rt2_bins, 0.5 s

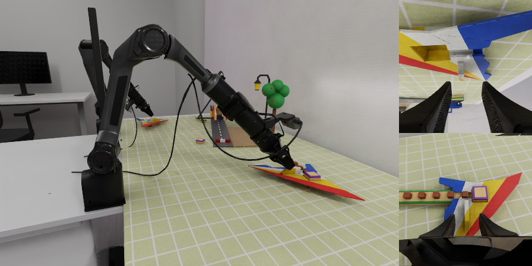R 477 -383 62, 67 -21 -71, -28 -96 2, 39. L 218 433 65, 60 10 -79, -9 99 6, 38. Camera 32 -842 319, 35 89 -28, 93 -36 1

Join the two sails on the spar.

0 135 126 121 128 128 128 159 135 127 120 126 127 127 157
